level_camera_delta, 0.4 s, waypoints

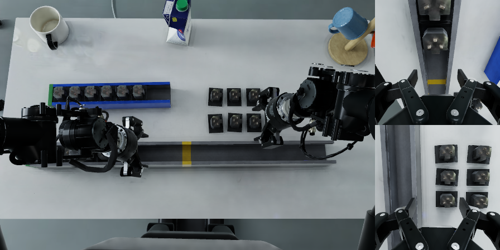R 191 825 196, -25 97 0, 0 0 100, 78. L -103 831 125, 31 95 1, 0 -1 100, 76. Camera 904, 1 97 23, 100 -1 0

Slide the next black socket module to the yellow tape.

R458490458500500500501 L471496498500499500479
